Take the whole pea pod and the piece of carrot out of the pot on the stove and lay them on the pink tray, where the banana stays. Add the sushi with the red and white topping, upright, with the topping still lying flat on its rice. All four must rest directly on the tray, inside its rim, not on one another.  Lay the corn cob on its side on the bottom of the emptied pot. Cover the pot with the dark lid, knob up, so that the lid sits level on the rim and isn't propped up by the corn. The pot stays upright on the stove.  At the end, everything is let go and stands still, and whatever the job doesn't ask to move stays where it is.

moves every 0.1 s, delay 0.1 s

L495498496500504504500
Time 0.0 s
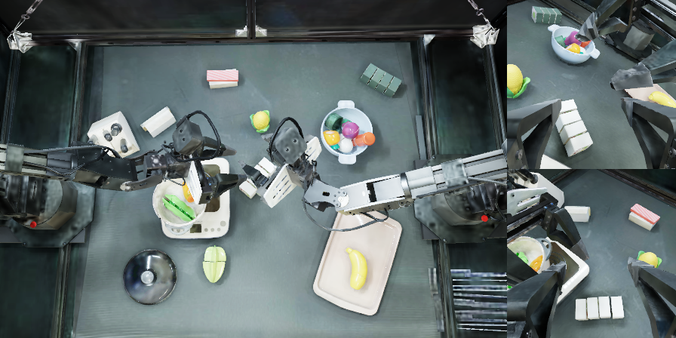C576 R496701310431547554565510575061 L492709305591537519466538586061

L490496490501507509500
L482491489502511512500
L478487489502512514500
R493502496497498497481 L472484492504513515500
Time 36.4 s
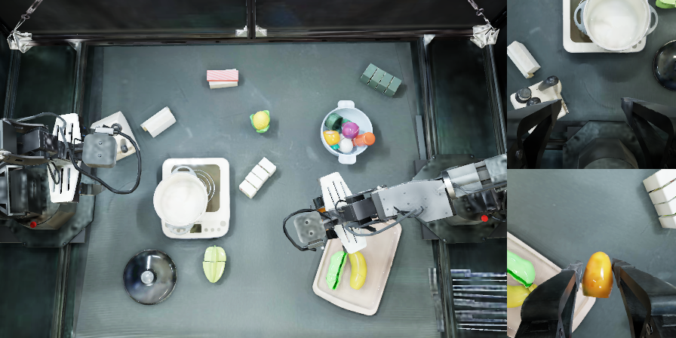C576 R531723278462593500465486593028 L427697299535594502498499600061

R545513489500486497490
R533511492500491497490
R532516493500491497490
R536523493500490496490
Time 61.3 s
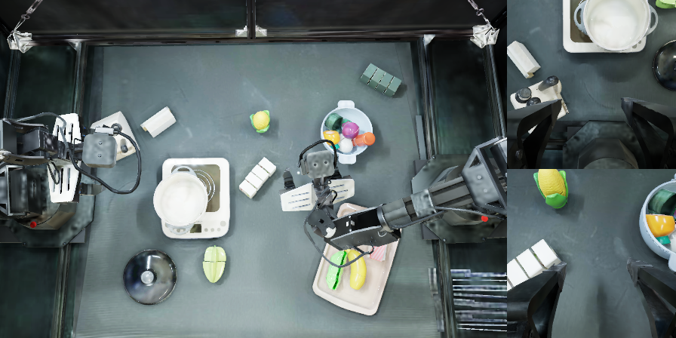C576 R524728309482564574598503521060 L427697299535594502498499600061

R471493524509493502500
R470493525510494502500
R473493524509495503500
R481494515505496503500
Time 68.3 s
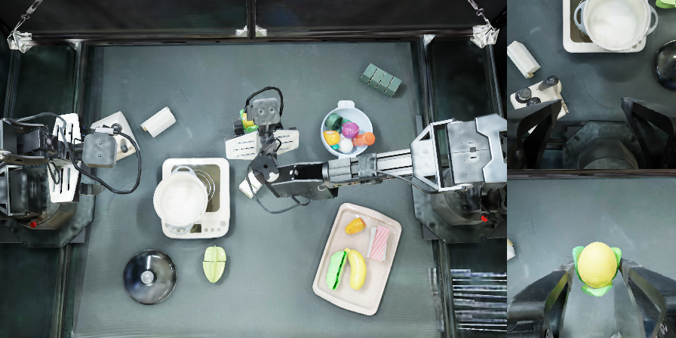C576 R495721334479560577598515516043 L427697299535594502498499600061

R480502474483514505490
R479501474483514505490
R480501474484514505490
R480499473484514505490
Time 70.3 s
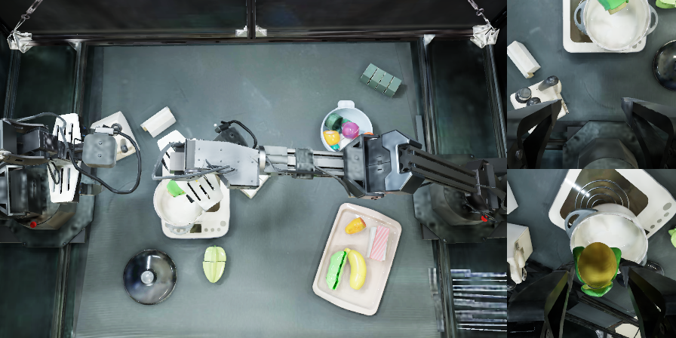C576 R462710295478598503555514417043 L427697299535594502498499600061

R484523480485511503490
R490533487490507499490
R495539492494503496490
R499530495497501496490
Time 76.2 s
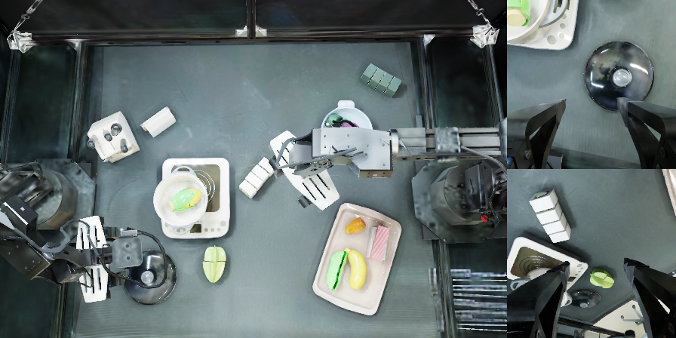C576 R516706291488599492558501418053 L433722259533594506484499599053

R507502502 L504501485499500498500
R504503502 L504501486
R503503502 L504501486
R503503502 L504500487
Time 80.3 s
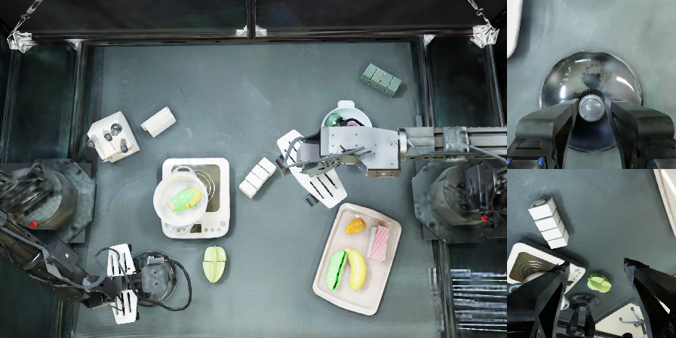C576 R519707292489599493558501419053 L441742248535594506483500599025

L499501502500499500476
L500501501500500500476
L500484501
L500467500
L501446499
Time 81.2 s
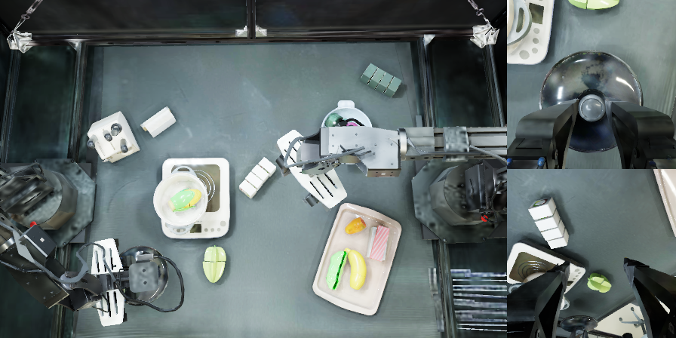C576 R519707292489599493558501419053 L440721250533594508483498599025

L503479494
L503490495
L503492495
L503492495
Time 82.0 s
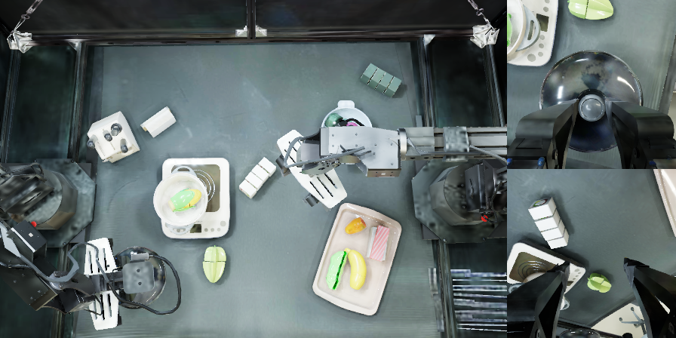C576 R519707292489599493558501419053 L441714249534594506483500598025

hold
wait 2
L506499512
L512498525
L518498537
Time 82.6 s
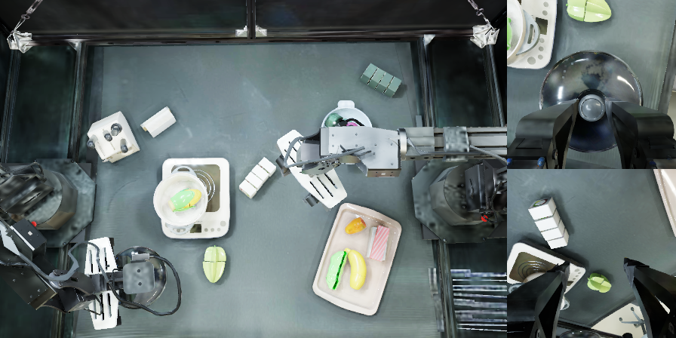C576 R519707292489599493558501419053 L442712250535593505485500599025

L518501541500497501490
L517503541501497501490
L516503540
L516504540
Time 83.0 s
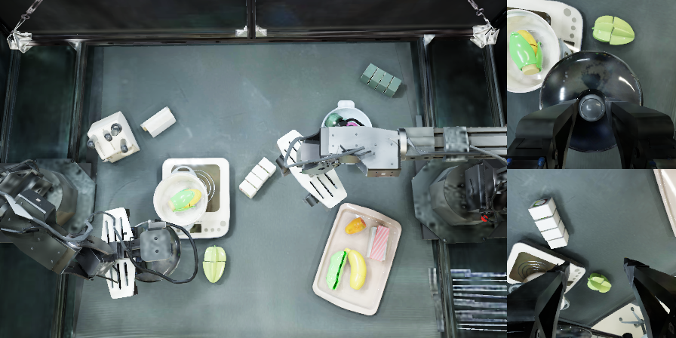C576 R519707292489599493558501419053 L449711263536593506484500599025

L515504539
L515503539
L515502537
L516501533
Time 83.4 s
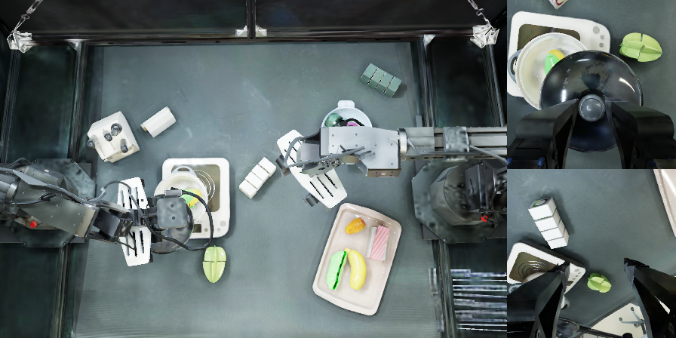C576 R519707292489599493558501419053 L454711275535593507484498599025

L512501523
L510505518
L510507514
L509509514
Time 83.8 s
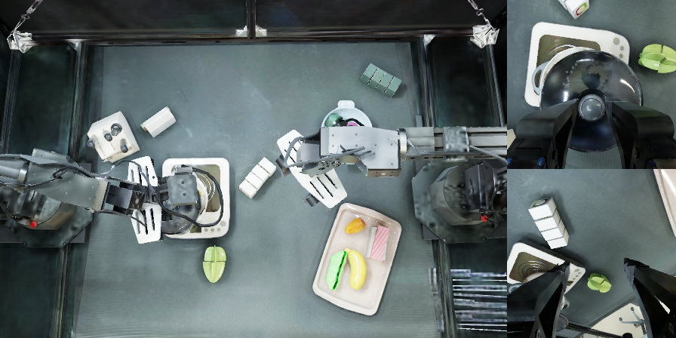C576 R519707292489599493558501419053 L458711286535594507484498599025

L507507512
L504508507
L502510504
L501512502
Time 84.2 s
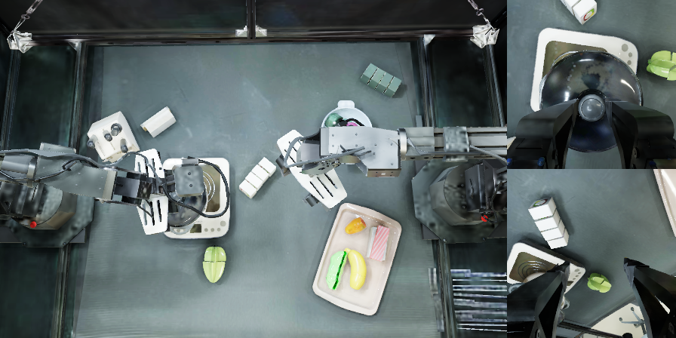C576 R519707292489599493558501419053 L460713289535593507483499599025

L499514502
L497516502
L497515503
L497512503
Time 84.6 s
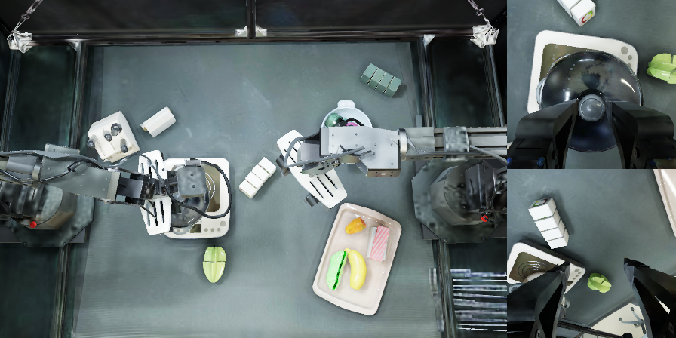C576 R519707292489599493558501419053 L461715289536593507484499599025

L496509503
L496508502
L496507502
L496507502
L496507502
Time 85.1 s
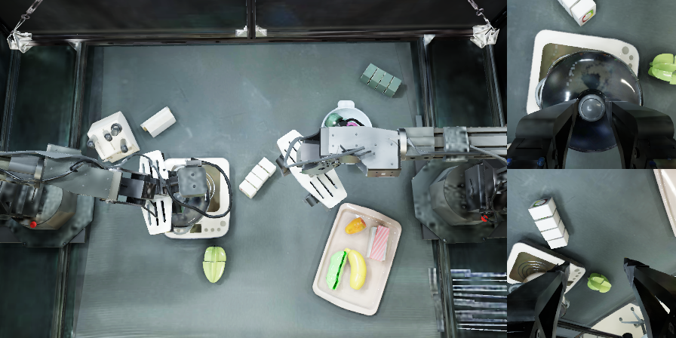C576 R519707292489599493558501419053 L461716289536593507483499599025

L497506502
L498504501
hold
hold
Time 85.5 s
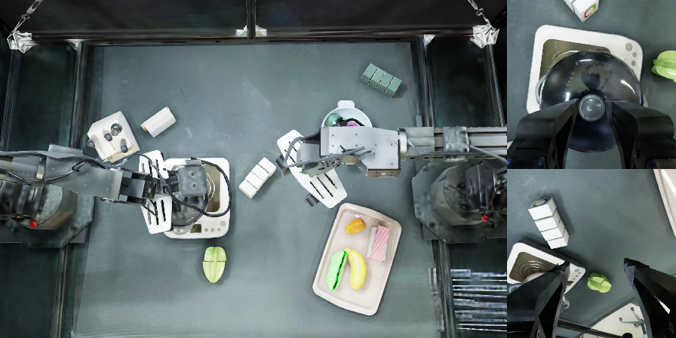C576 R519707292489599493558501419053 L461717290535594507483499599025

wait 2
L500502500
L500504500
L500502500
hold
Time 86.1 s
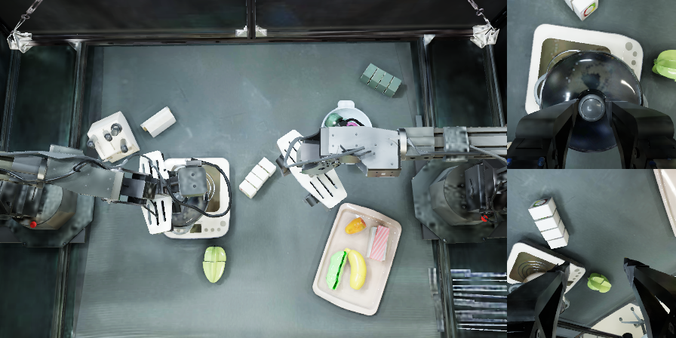C576 R519707292489599493558501419053 L460718290534594507483499599025

L500500500500500500518
L500500500500500500518
L500500500500500500515
hold
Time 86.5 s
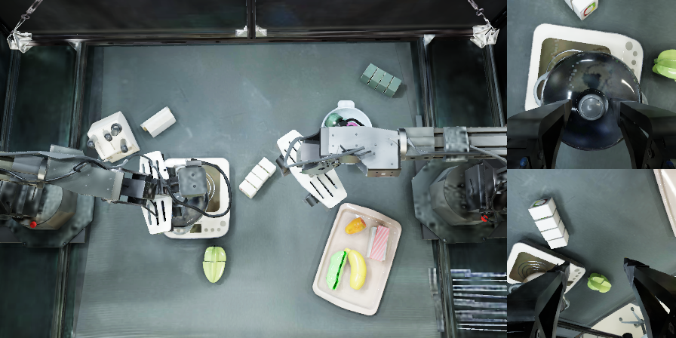C576 R519707292489599493558501419053 L460718290534594507483499599039

hold
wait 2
L497487500
L495474500
L486460500
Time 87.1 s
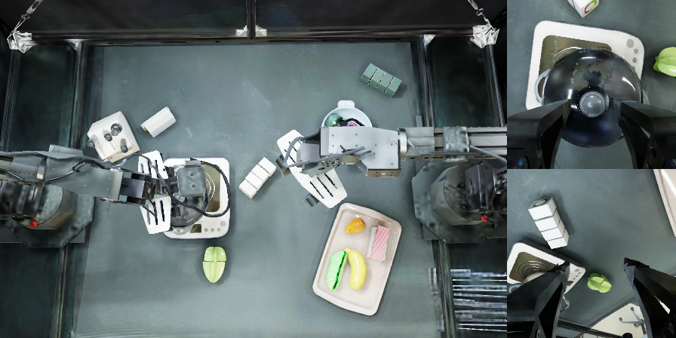C576 R519707292489599493558501419053 L459717290533594507482499598041

L478453500
L472460500
L472470499
L476478498
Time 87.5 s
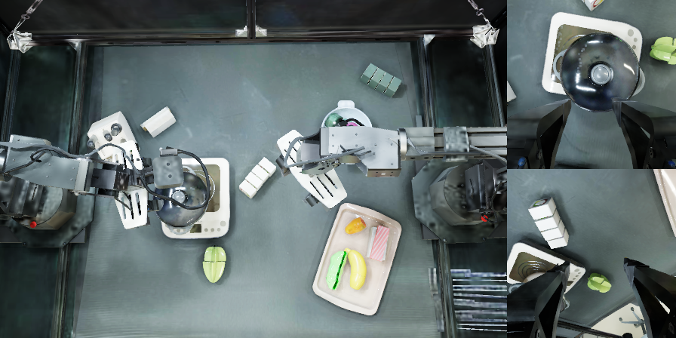C576 R519707292489599493558501419053 L451705291534594508481499598041

L479484497
L486491497
L488494498
L488494498
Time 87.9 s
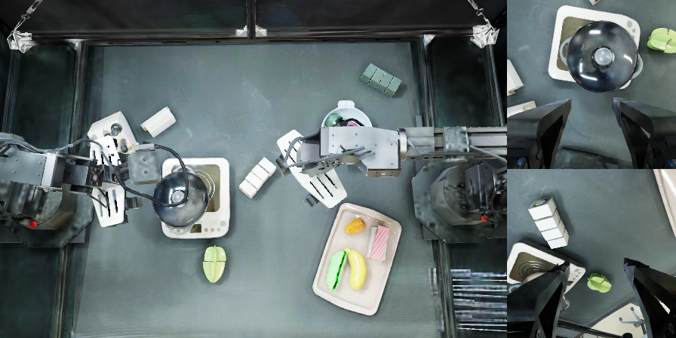C576 R519707292489599493558501419053 L444699291535593507481499598041

L489494498
L490496498
L491497498
L492497497
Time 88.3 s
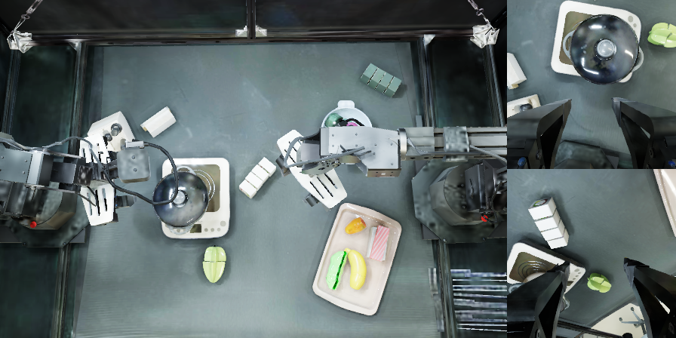C576 R519707292489599493558501419053 L441697291535593507481499598041

L492497497
L493497498
L495498498
L498500498
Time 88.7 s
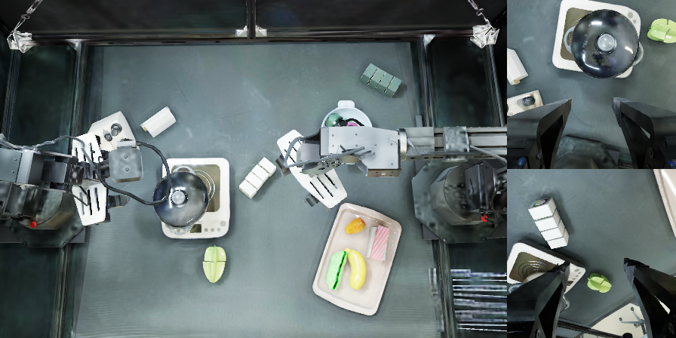C576 R519707292489599493558501419053 L438696291535593507481499598041

L499500498
L499501498
L499501498
L500501497
L500501497
hold
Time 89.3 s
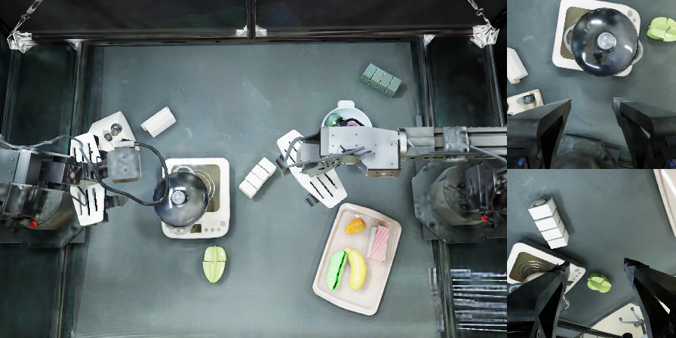C576 R519707292489599493558501419053 L438696291535593507482499598041

hold
hold
hold
hold
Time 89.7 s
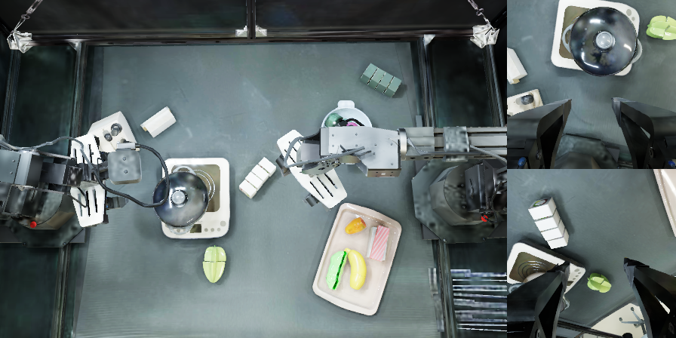C576 R519707292489599493558501419053 L438696291535594507482499598041

hold
hold
hold
hold
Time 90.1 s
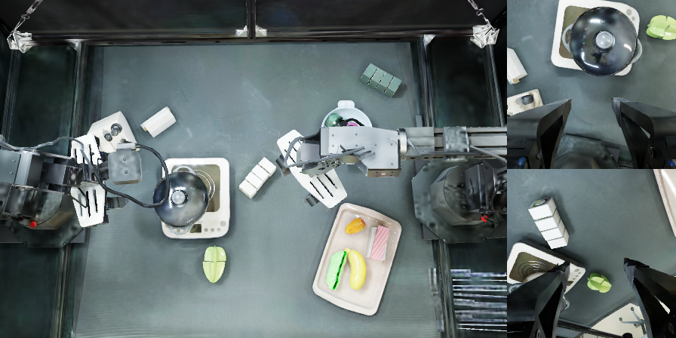C576 R519707292489599493558501419053 L438696291535594507482499598041

hold
hold
hold
hold
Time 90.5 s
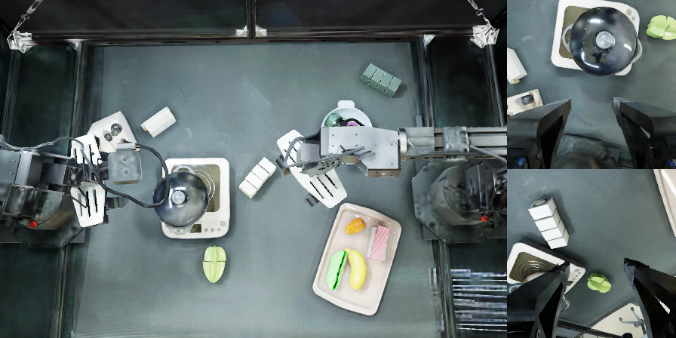C576 R519707292489599493558501419053 L438696291535594507482499598041

done
